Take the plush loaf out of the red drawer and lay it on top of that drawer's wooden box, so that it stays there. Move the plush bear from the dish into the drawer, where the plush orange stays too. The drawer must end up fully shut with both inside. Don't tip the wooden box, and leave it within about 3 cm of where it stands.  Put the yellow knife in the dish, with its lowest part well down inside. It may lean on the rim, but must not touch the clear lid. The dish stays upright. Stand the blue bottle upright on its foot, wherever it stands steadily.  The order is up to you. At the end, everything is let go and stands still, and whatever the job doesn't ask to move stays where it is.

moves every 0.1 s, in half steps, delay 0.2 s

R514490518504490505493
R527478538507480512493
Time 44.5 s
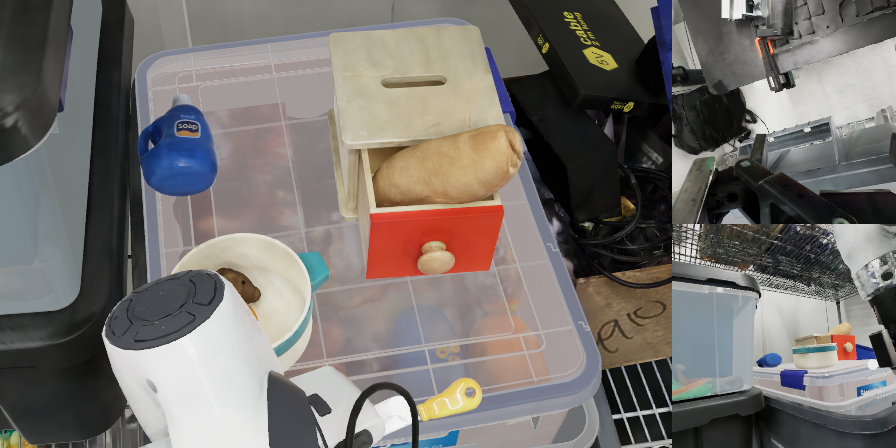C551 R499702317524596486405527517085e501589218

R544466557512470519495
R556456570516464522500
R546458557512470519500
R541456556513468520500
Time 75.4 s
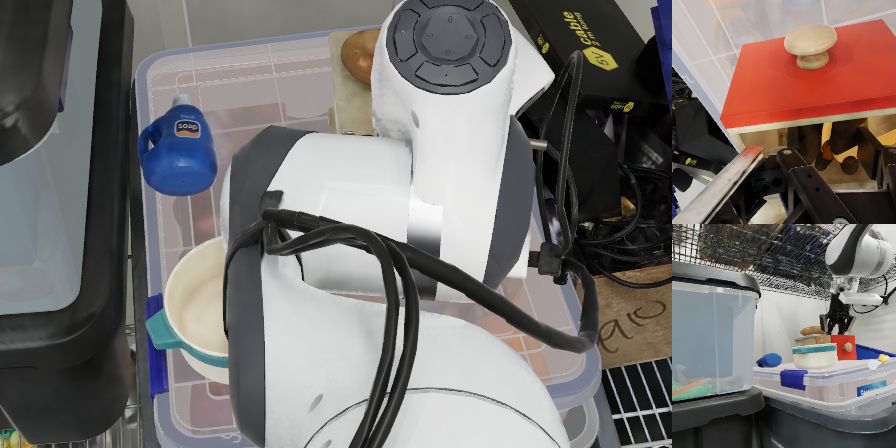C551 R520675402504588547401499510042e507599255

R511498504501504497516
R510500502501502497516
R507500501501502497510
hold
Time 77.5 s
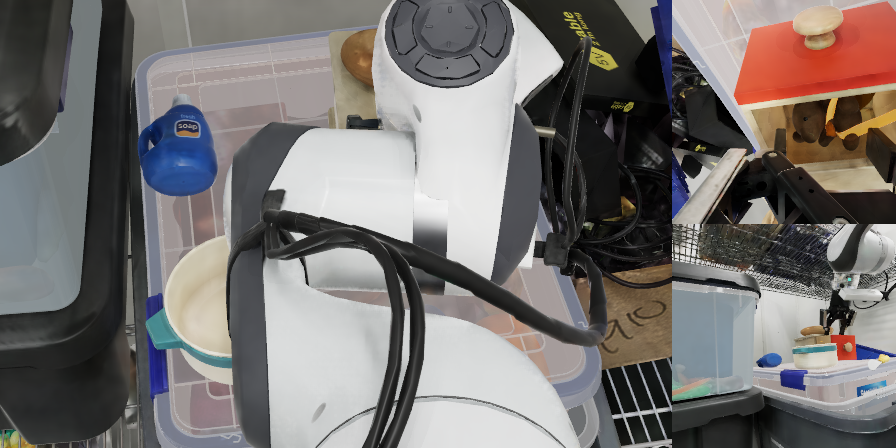C551 R522668401506586551401501511058e507597250

R494502379523472503500
R492512386520474502500
R494542405515480500500
R495564428511486500500
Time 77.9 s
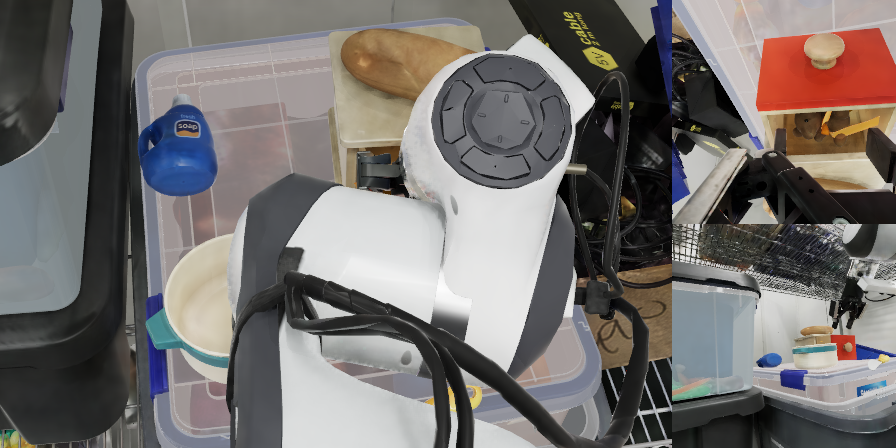C551 R522665389499580561400499499058e507592238

R496570450507490501500
R492564486504494500500
R490554517
R489532550
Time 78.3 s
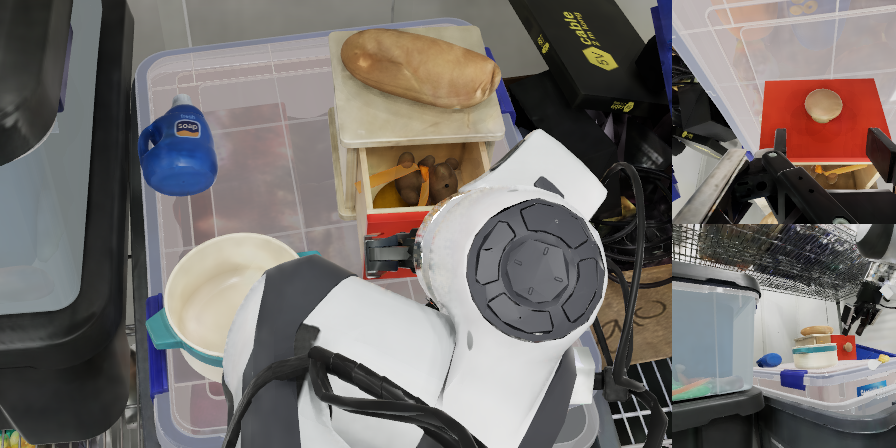C551 R523673382497577563400500495058e507591233

R491518571
R492504588
R493496596
R495498574
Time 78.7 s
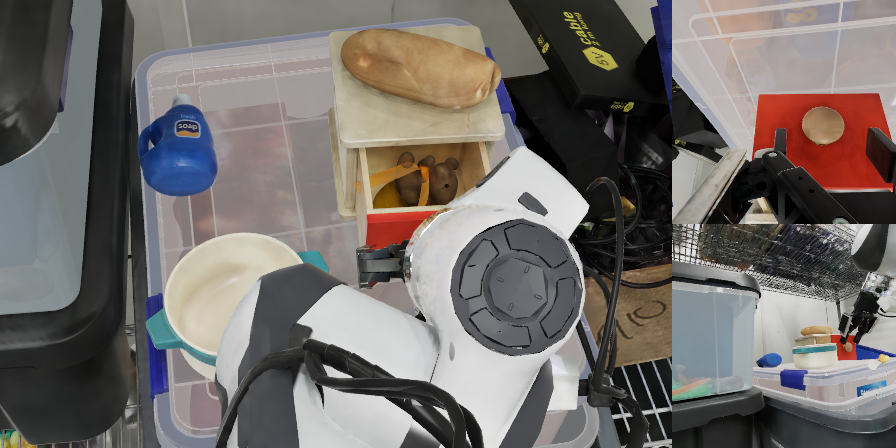C551 R521678387497577564400501494058e507593239

R493498570
R494498563
R493498560
R494498546
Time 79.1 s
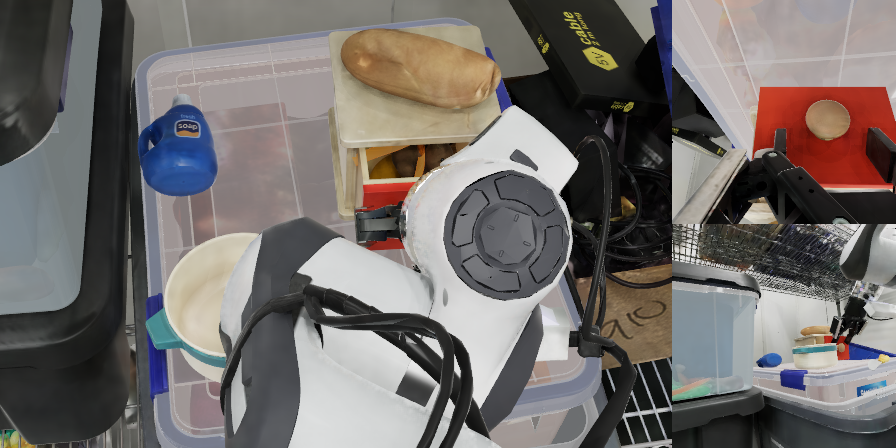C551 R521678397497576565400501494058e507595247

R494498542
R494498537
R495498535
R494498533
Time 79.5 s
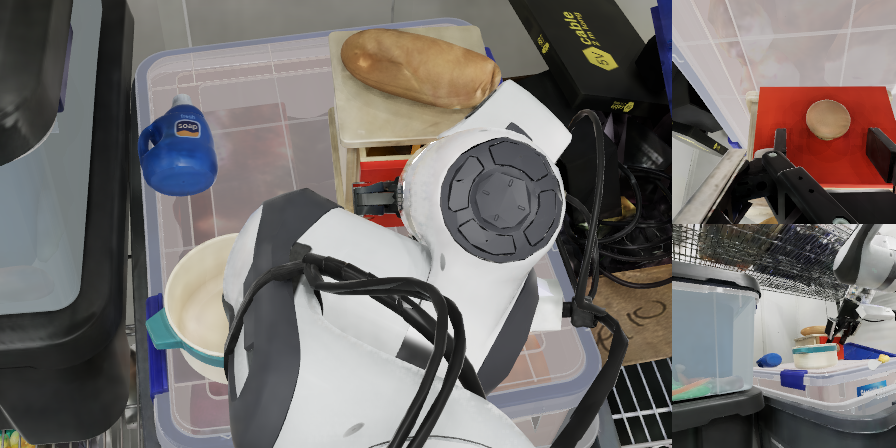C551 R521678402496576565400501494058e507597251

R496498530
R496498530
R496498530
R497500523
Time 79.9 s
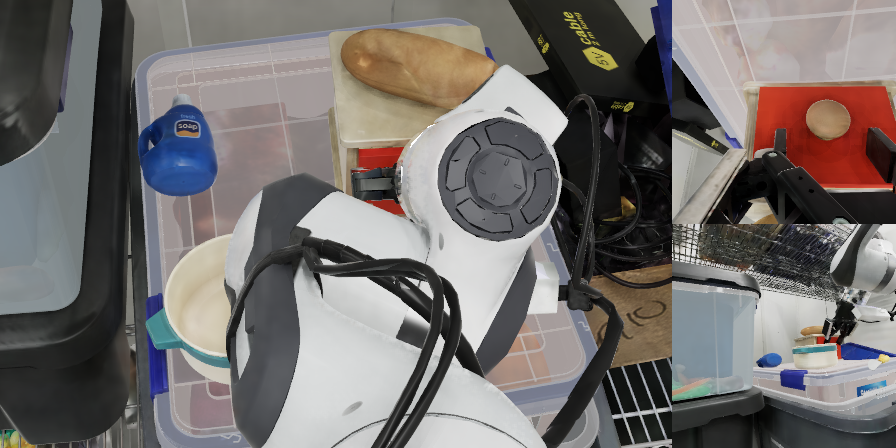C551 R520678405496576565400500494058e507599254

R496500517
R497500512
R497500508
R497500508
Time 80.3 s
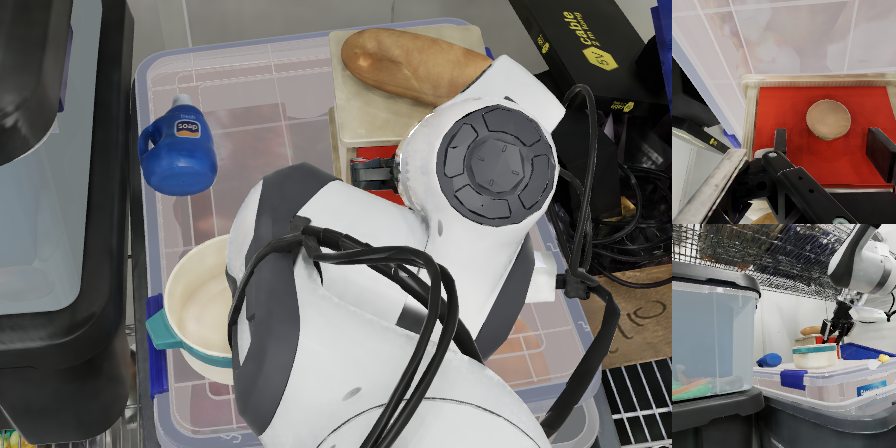C551 R520678407496576565400500494058e507600256

R497500508
R497500508
R499500507
R500500504
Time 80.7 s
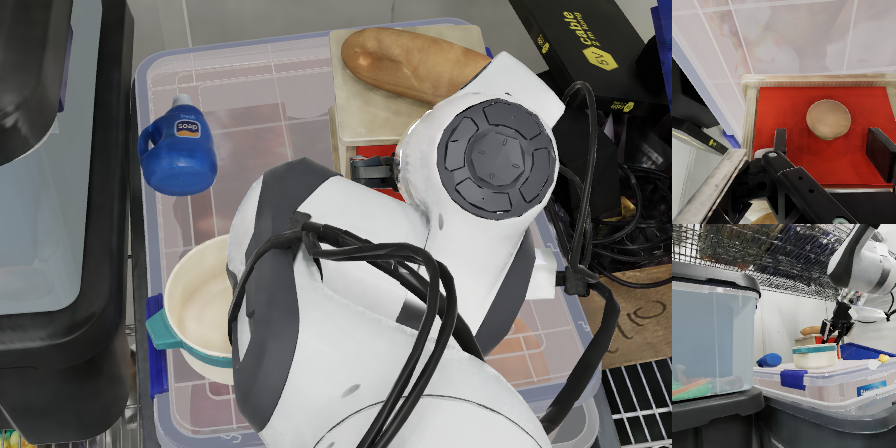C551 R520678408496576565400500494058e507600256

hold
hold
hold
hold
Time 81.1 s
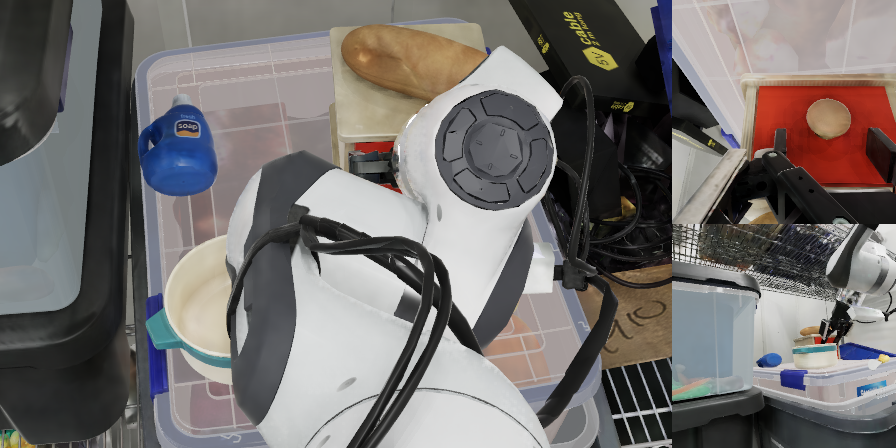C551 R520678409496576564400500494058e507600257

R503486471496504502500
R505472446495508504500
R504472444495508504500
R501470432489518509500
R500476424484530513500
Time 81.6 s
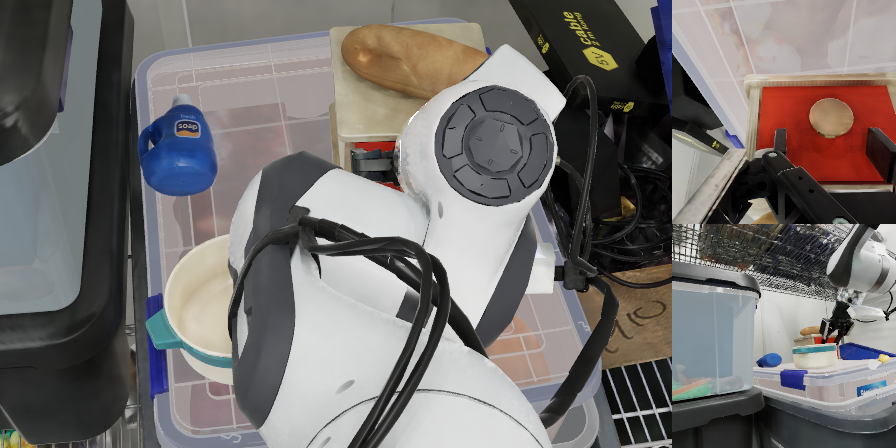C551 R521676408497577564400499496058e507600256

R500484418478538516500
R499488416477544518500
R500494413476546519500
R502496414477546518500
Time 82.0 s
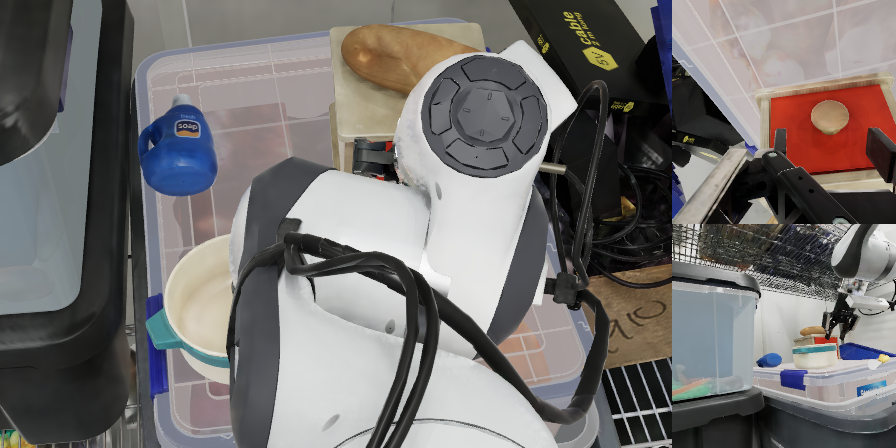C551 R522673400502583556401493514058e506597250

R502500414477546518492
R502502414477546518492
R501504415477546517494
R501506415477546517500
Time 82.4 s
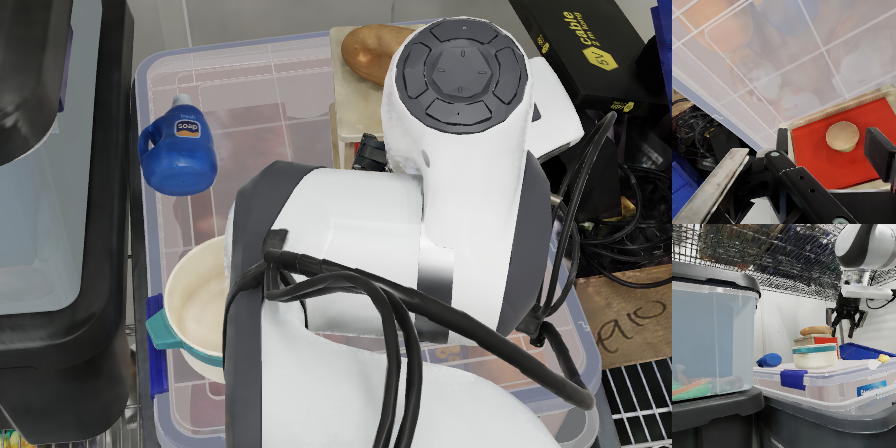C551 R523673391508589545409488540050e506595246

R500506418477546517500
R499506420478546516500
R499506422478546516500
R497506423478546516500
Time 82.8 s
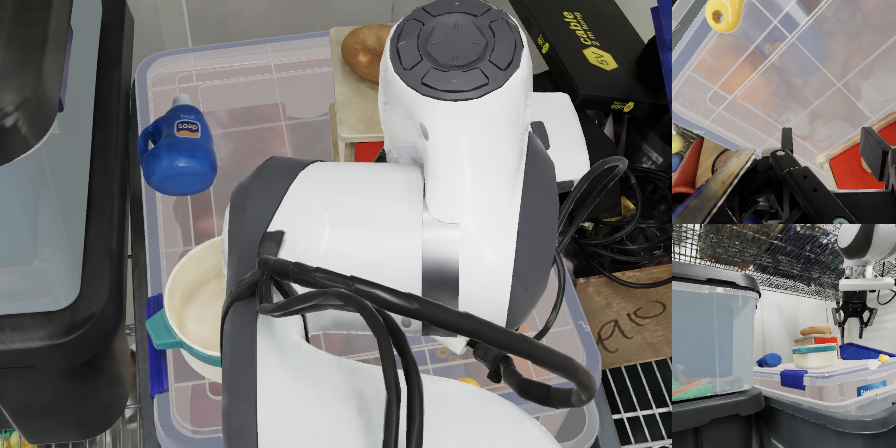C551 R525675381510595531423487562050e506594243

R497506423478546514500
R496506425478546514500
R493502442483532512500
R491502449487528510500
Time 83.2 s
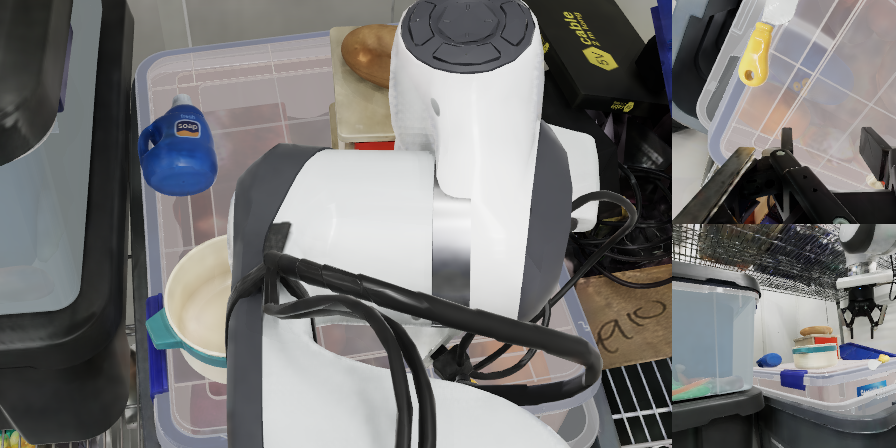C551 R526677371509598517442491581050e507594242

R490502452488526512500
R488502453488524512500
R486500458489520511500
R484498463492516512500
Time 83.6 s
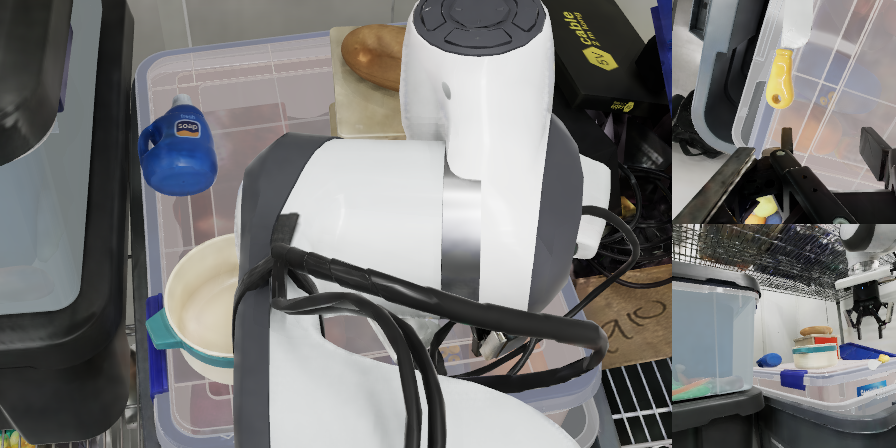C551 R527678366509599510454495588050e507593242

R481500467492516512500
R481500467493514514500
R480500467493514514500
R480500469495512513500
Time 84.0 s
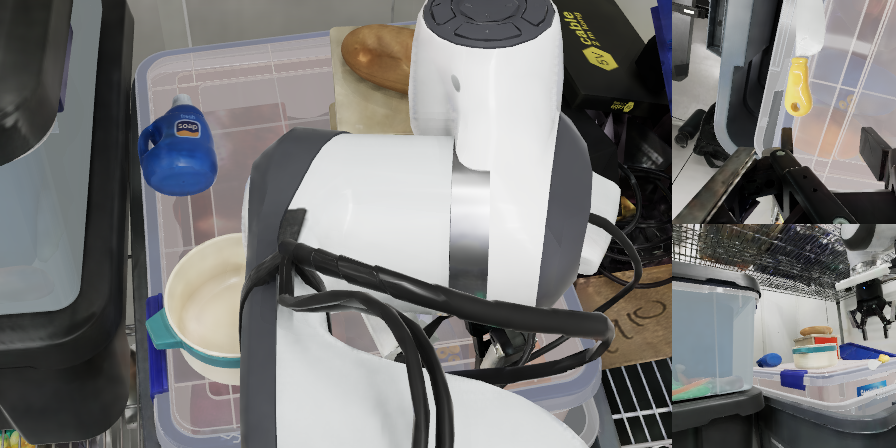C551 R528679362508600504464500593050e507593242

R481498476497508512500
R479496481498504512500
R478496483500502511500
R478494485500500511500
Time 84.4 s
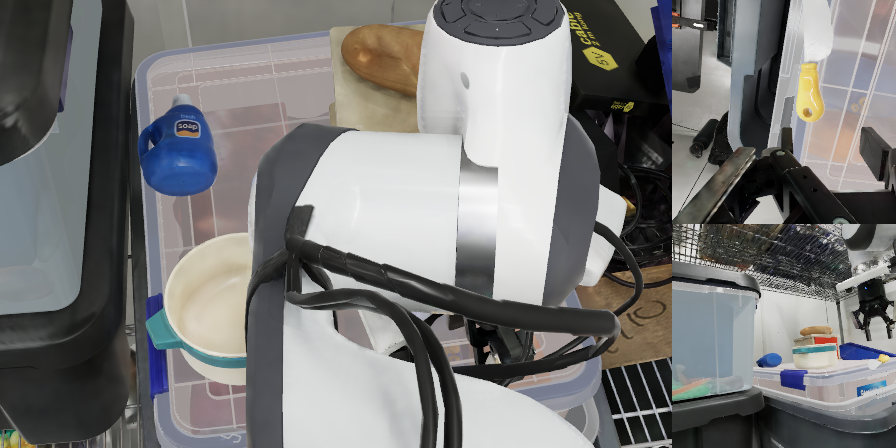C551 R528679360507600501469501595050e507593242

R478494485500500511500
R478494485500500511500
R482496488499500509500
R489498489501498506500
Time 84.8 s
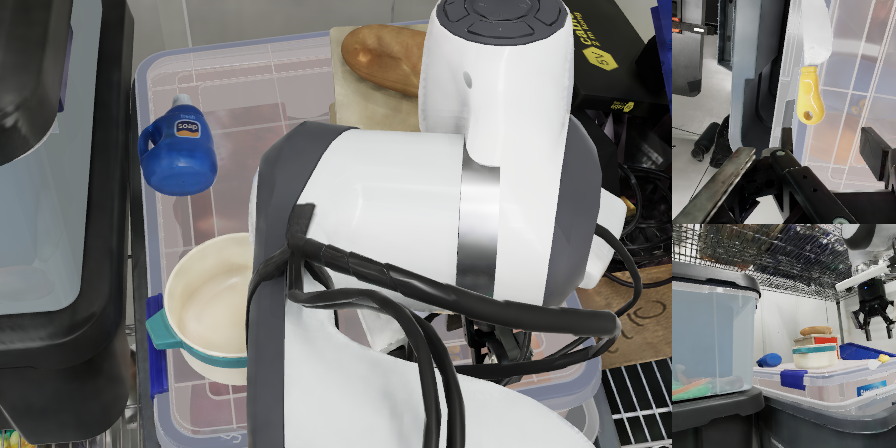C551 R527679360505600501470501595050e507593241

R494500492
R497504493
R498504494
R499504498
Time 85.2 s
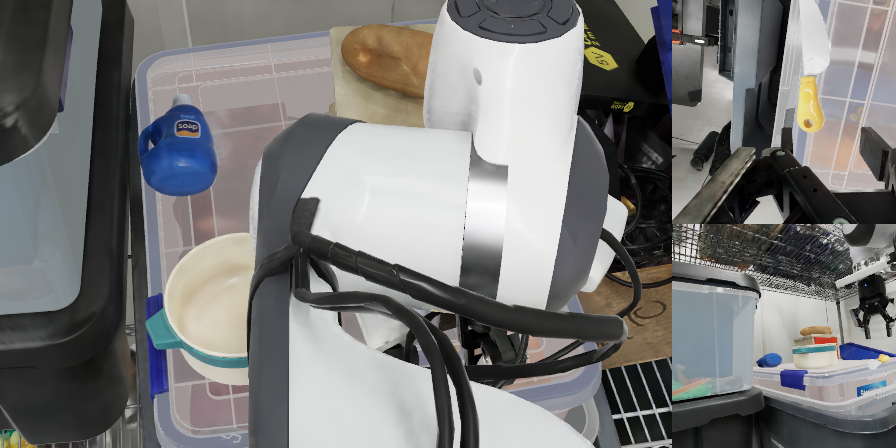C551 R526678358503600501470500595050e507593240

hold
hold
R502500504
R502500504
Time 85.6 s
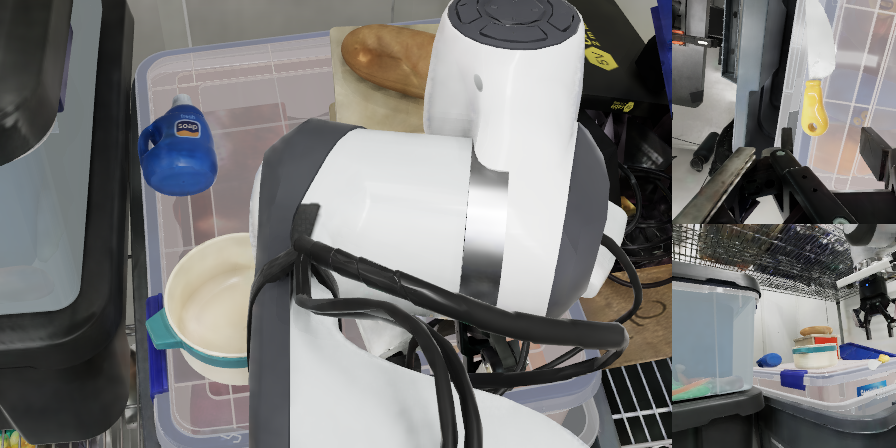C551 R526678358502600500469500595050e508593240

R500500504
R500500504
hold
hold
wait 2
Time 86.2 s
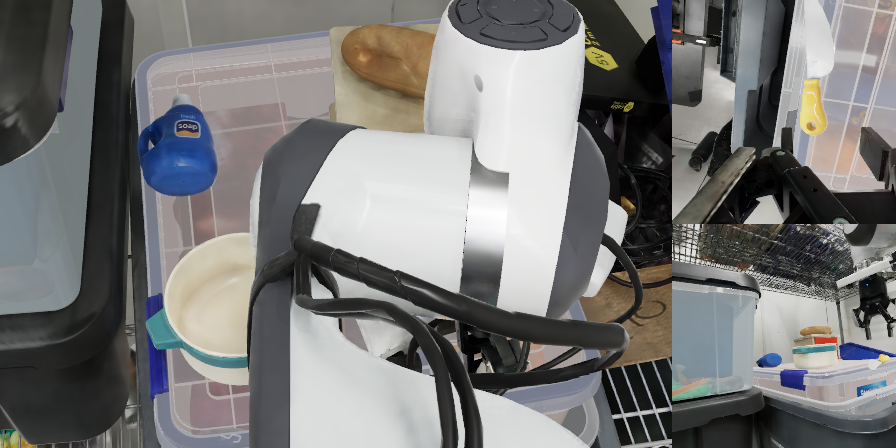C551 R526678358503600501469500595050e508593240

hold
R502524499
R504546498
R506564498
R506570498
R505570502
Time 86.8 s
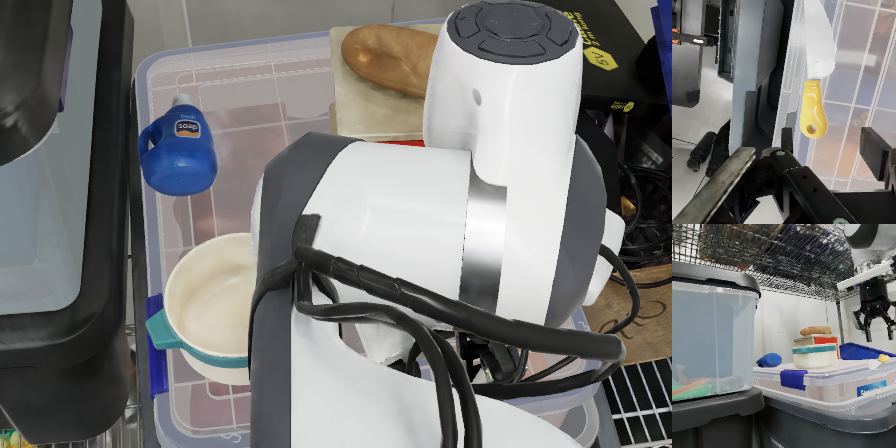C551 R526681358503600502469499595050e508593240

R504568505
R502548506498500501460
R503528507498500501460
R503512507498500501460
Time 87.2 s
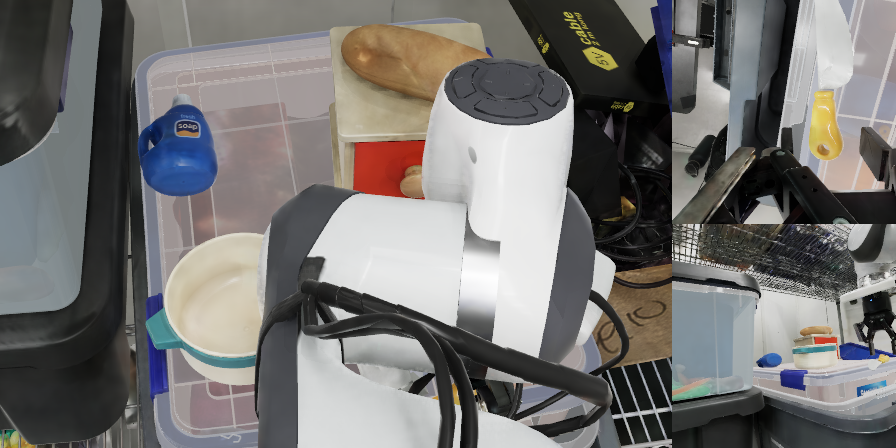C551 R526692357502600501469500595047e508593241

R503504507500498500462
R504504505497498499472
R503504503497500499475
R503504503497500499475
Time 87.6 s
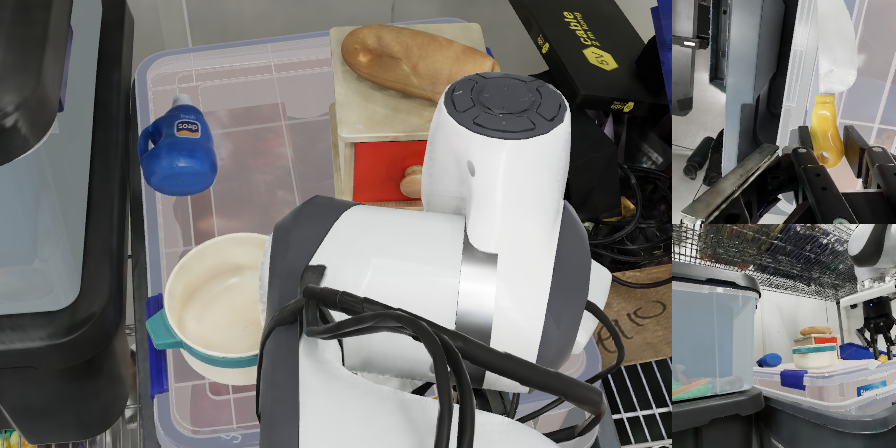C551 R526693357502600502469499595026e507594242

R503504503497500499475
R503504503
R503504503
R503504503
R503504503
R503470503504500500490
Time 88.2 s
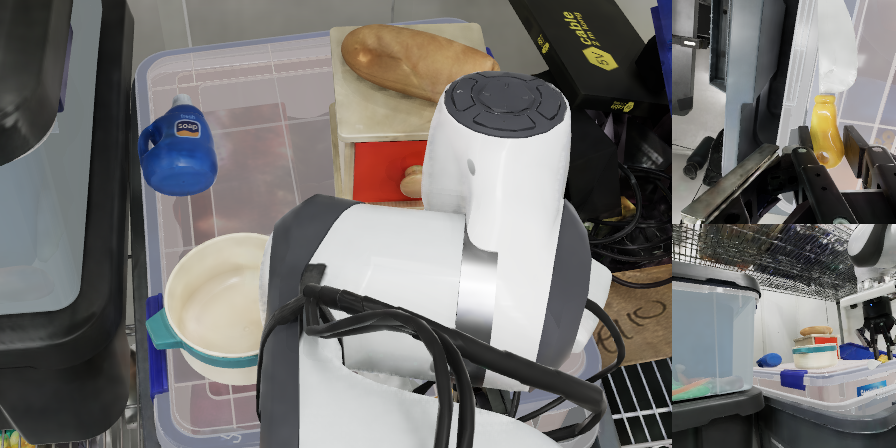C551 R526693357502600501469500595026e507594242

R502434506509500501490
R502400504520500502490
R497374499529500503490
R493394488525498502490
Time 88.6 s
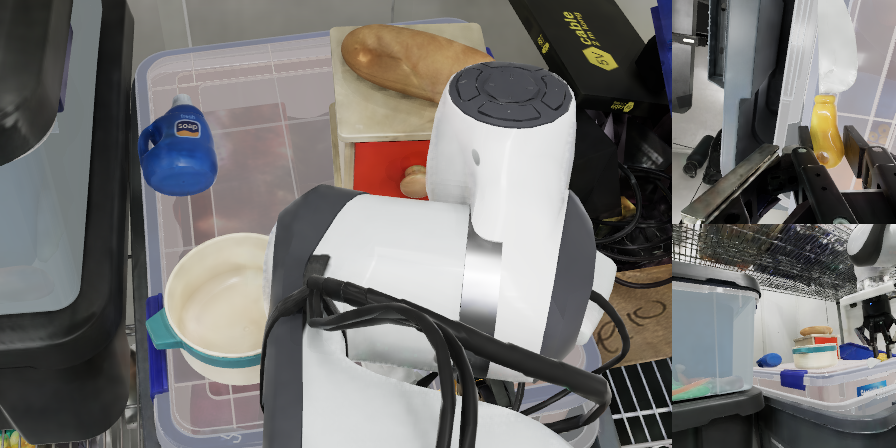C551 R527691359502600503469498595026e508594242

R490426482519498503490
R490462481512498502490
R490488481507500501490
R489496485
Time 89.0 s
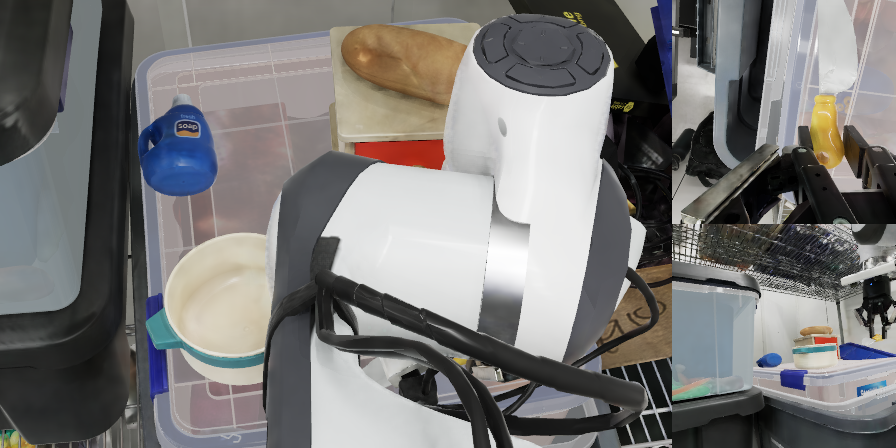C551 R528677360502599513469489594026e508592235

R490494487
R492490486
R494486487
R496488491
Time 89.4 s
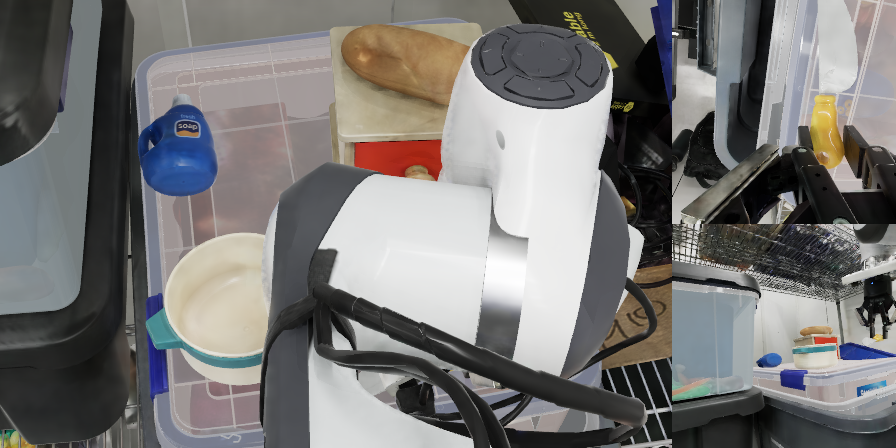C551 R527677359501599514469487594026e508591233

R498494496
hold
R502504504
R502506506
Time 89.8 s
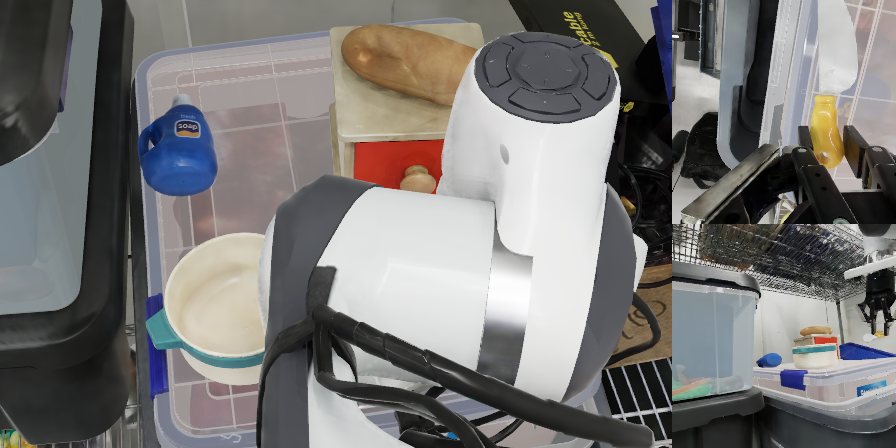C551 R526675358501599515469486594026e509591230

R502504506
R502502506
R502502506
R502502506
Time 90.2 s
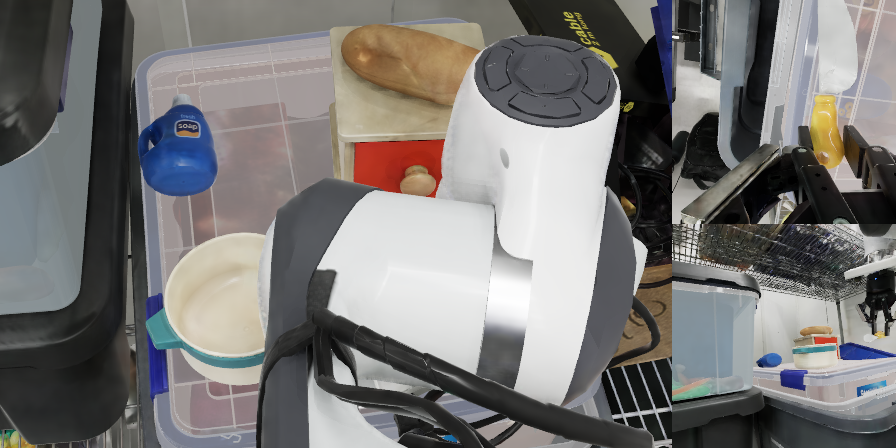C551 R526676357501599515469486594026e509591230

R502502506
R502500506
R502498506
R502496506
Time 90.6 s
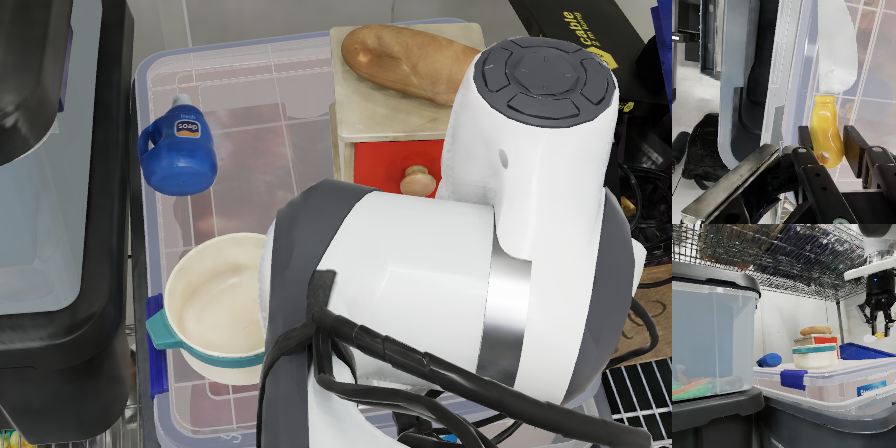C551 R526676358501599515470486594026e509591231

R502496504
hold
hold
hold
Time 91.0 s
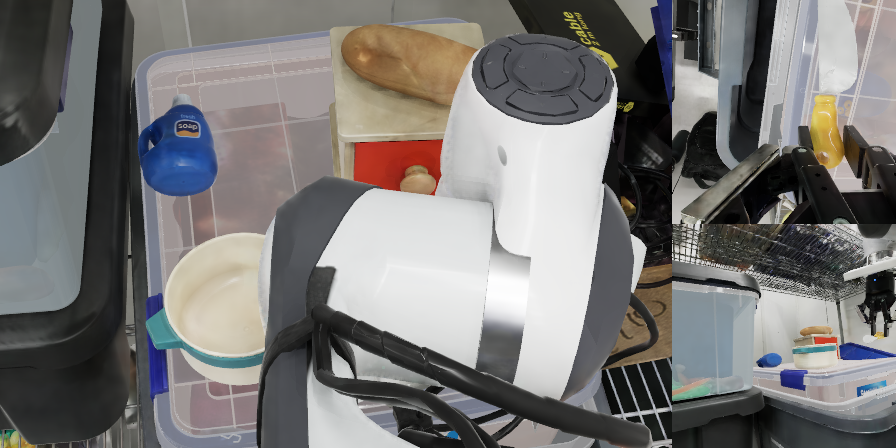C551 R527676358501599515469486594026e509591231

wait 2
R485490511502490495490
R471478523507480491490
R453466538513466484490
R444458548517458480490
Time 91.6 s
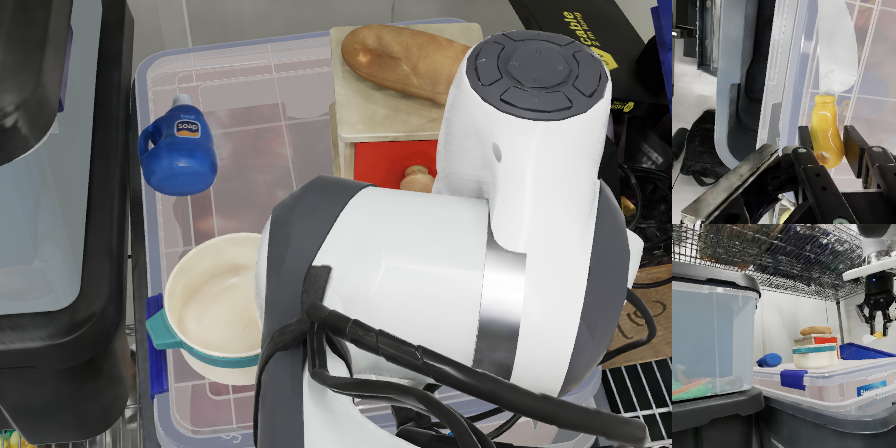C551 R525675359503599516467486593026e508591231

R441456551519452479490
R441454551518450477490
R443454550518450477490
R444454552518448477490
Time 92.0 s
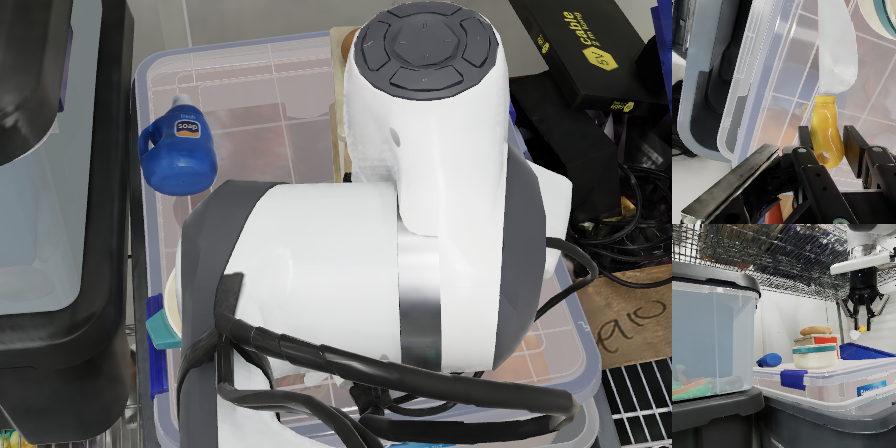C551 R516669367510596526447483583026e507591231

R443456555518448477490
R442458557518448475490
R439462561516448476490
R439468565515448474490
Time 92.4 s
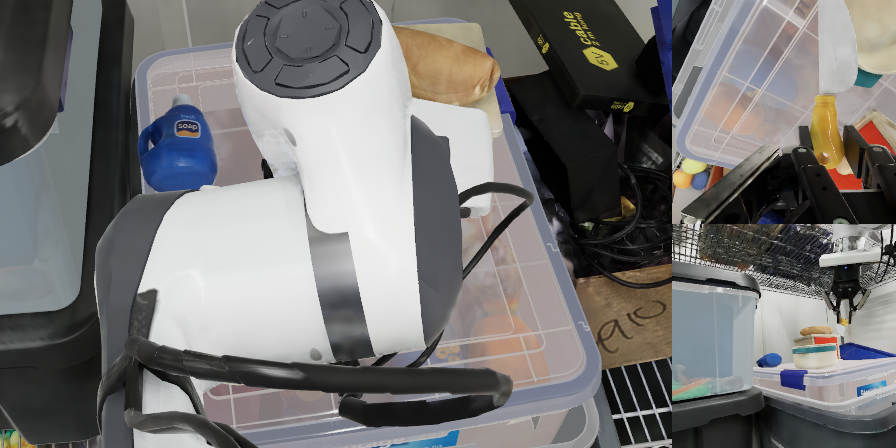C551 R506662375513592537427483567026e505591232

R458480550509462481490
R457488551507462482490
R451490558507458480490
R460492548506466482490
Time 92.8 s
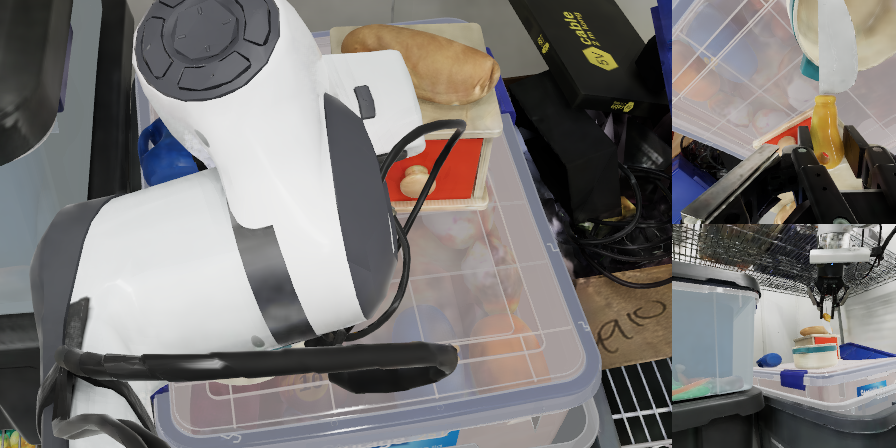C551 R497658382514588546414488550026e503592235

R449506548503464481490
R442518549499460478490
R451518543498464481490
R460540528501464487490
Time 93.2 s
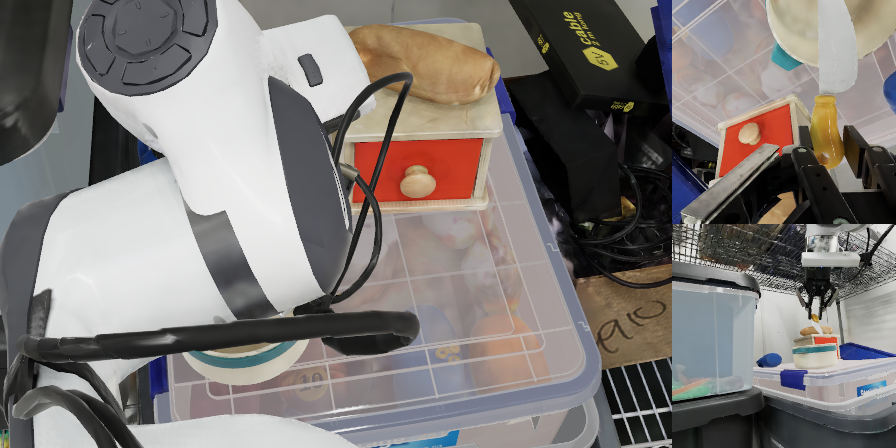C551 R489658388514586549406496534026e501593239

R470552515502462490490
R485548504502468495490
R490550491501472497490
R491546484502474499490
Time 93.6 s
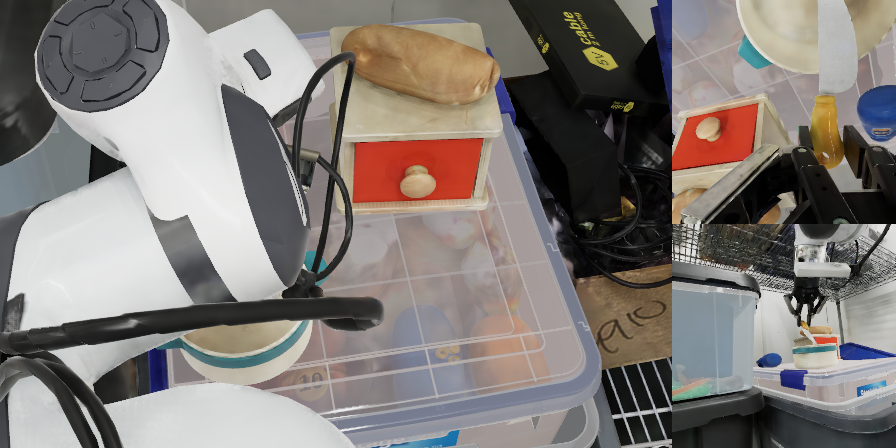C551 R482664392511585551402501519026e500594243

R492544482503474501490
R497534482501480502490
R498528481502482504490
R499522483502484504490
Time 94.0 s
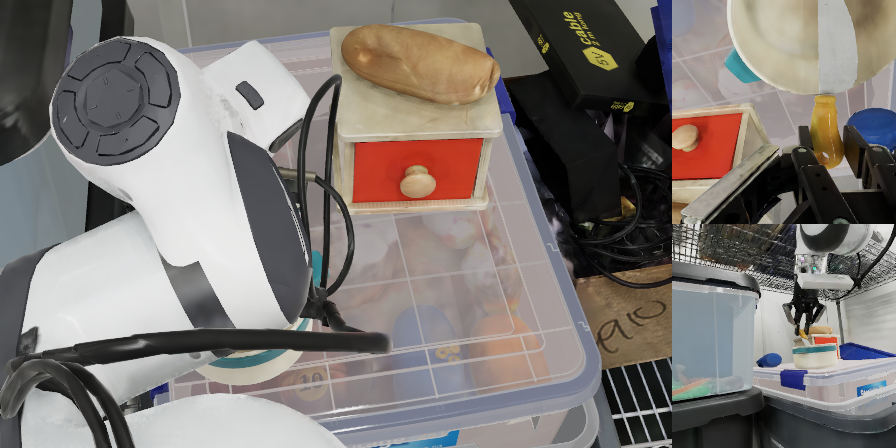C551 R480670392508585553401503511026e500594244

R499520483502486504490
R499520483502486504490
R499520483502486504490
R499520483502486504490
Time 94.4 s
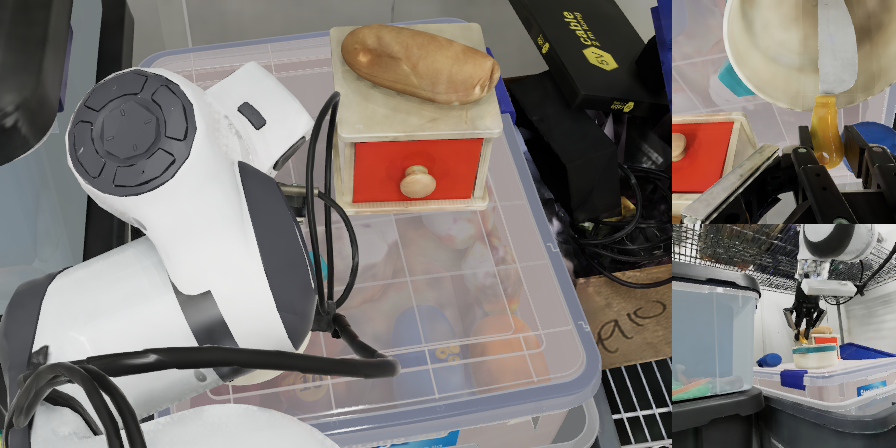C551 R479674391505584554400503505026e500594244

R501518482502488504490
R504512483502490504490
R504506485501492502490
R505502487501494502520
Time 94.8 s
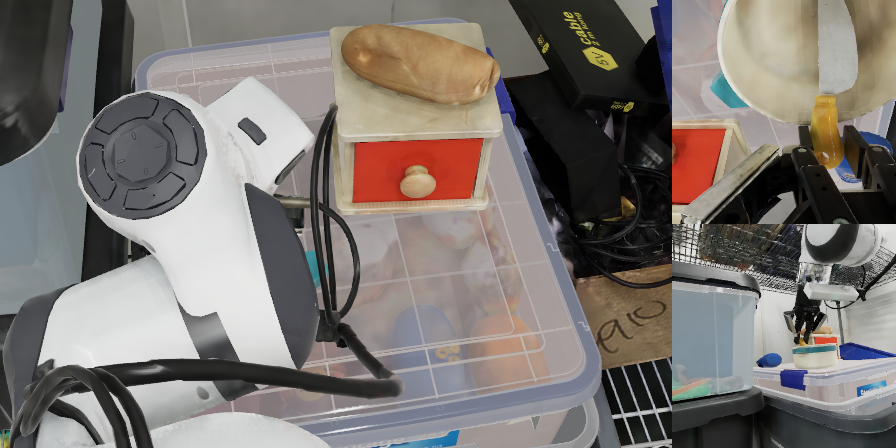C551 R478676390503584554400503501026e500594244

R505502487499494503520
R507502486499494503520
R508502488499494503512
R508500488
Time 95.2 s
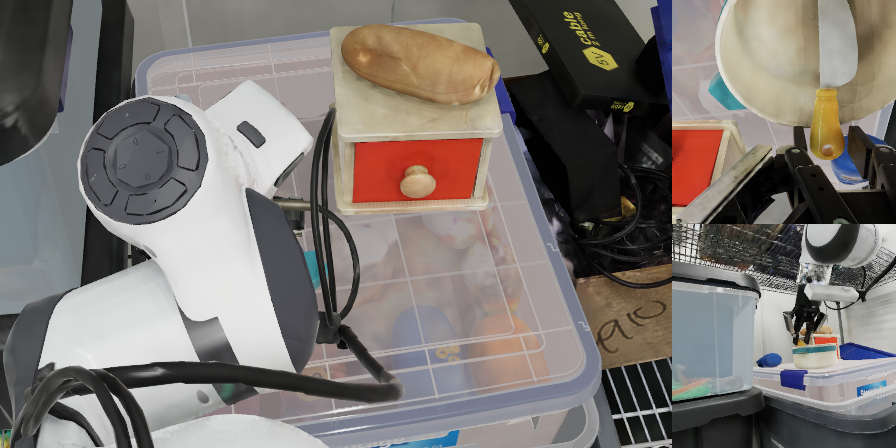C551 R478677390502584554400503500042e500594244

R504496489
R501496491
R499496494
R498498496
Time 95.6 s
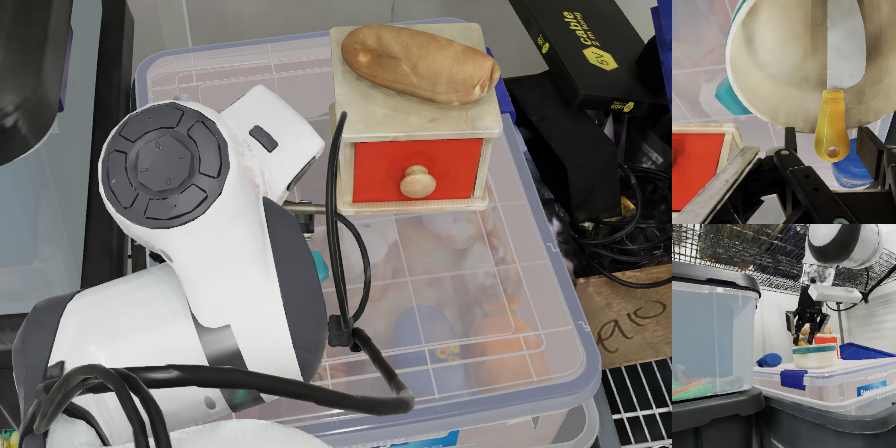C551 R479677389501584554400502498045e500594243

hold
hold
hold
hold
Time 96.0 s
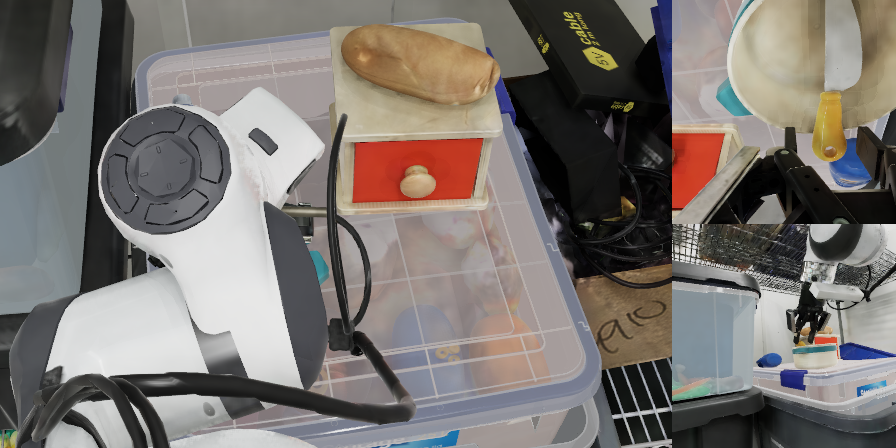C551 R479677388500584554400502498045e501594242

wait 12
R500470500503498501500
R499440498
R492452523504490498540
R487474547503486497540
R483504566501482493537
R484518559499486494528
R471530569500486496520
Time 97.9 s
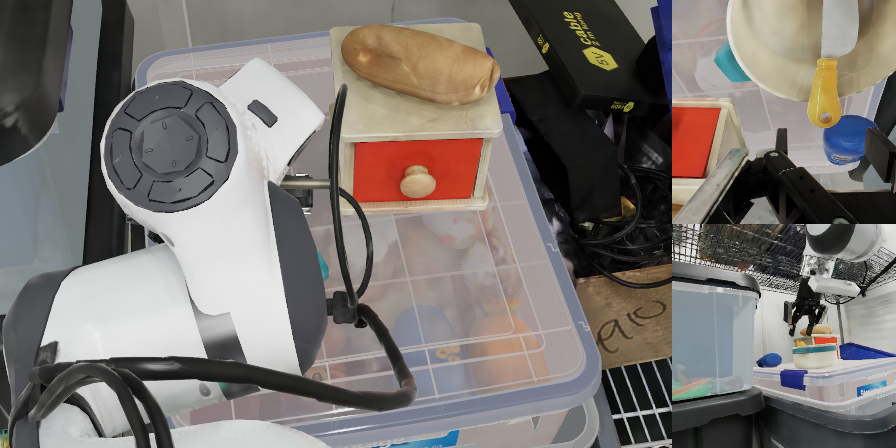C551 R478671393498582557400502492065e500595244

R459534572502486495511
R453532574503486497500
R456528569503486497500
R458520559503488497500
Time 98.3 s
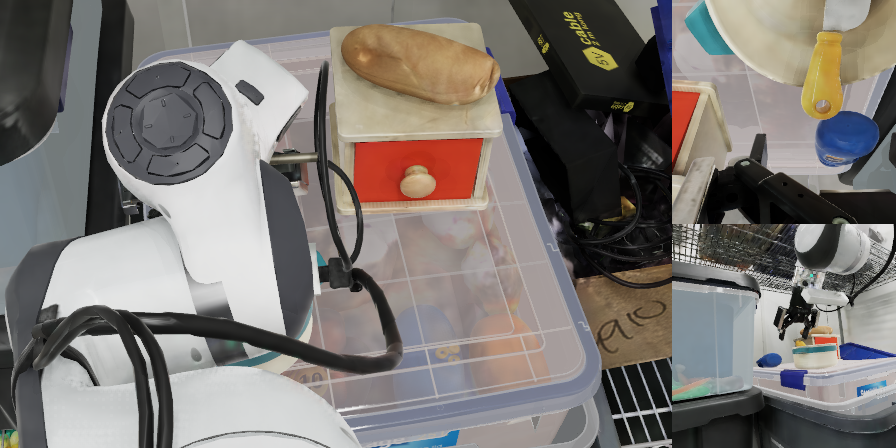C551 R474676401496582557401504486085e498598252

R465510550503490497500
R467504540503492497500
R471500534503494497500
R475498528501494497500
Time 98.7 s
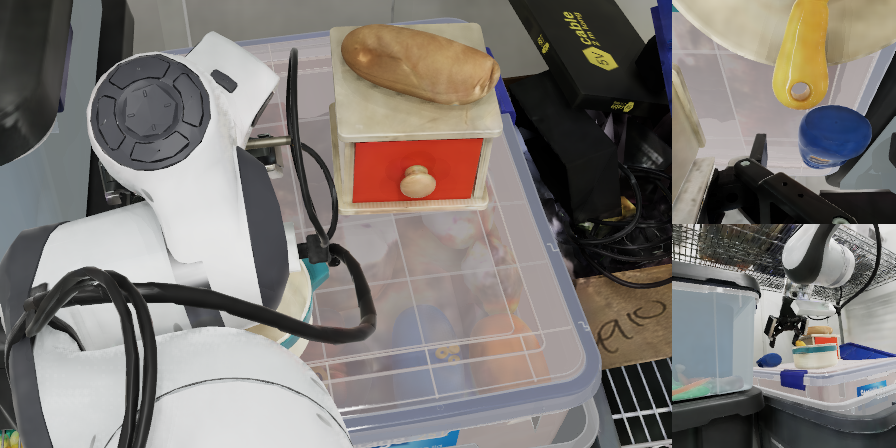C551 R468680408494582558402506482085e497602259

R477498523501496497500
R478500520500496496500
R478502520500496496500
R477502518500496496500
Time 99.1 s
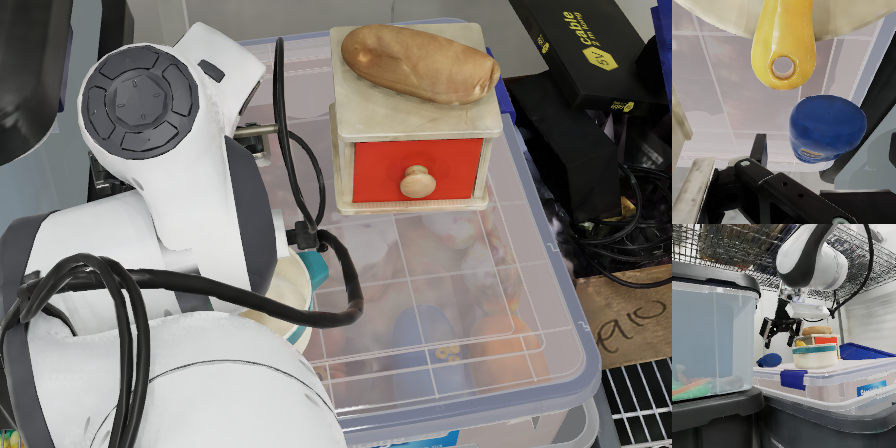C551 R466680411493581558402505481085e496604262

R482500514500496496500
R489498509500496496500
R492498506500496496500
R493496505
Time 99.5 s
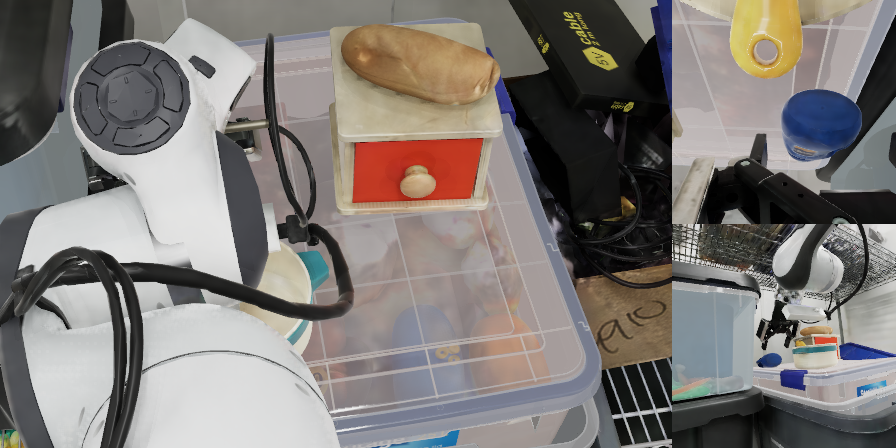C551 R464680413492581559402505480085e495605264

R493496503
R493496503
R494498502
hold
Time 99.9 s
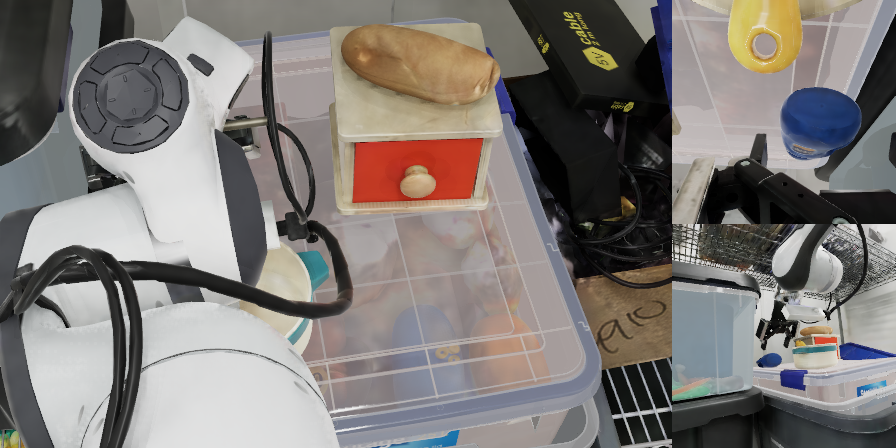C551 R464680413492581559402506479085e495606264

hold
hold
hold
hold
